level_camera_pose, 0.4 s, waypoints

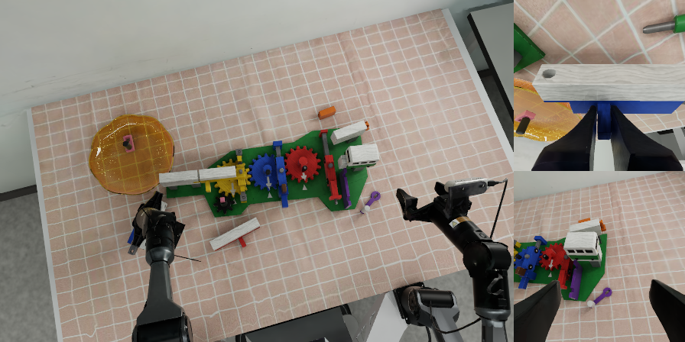R 374 920 197, -23 68 69, 97 13 19, 90. L -305 1096 164, -43 88 20, -37 3 -93, 12. Camera 1180, 0 97 26, 100 0 0
R594730299477568569597513519090 L424774291457588520463503407012

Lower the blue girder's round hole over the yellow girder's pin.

L455740295486588544481542411000
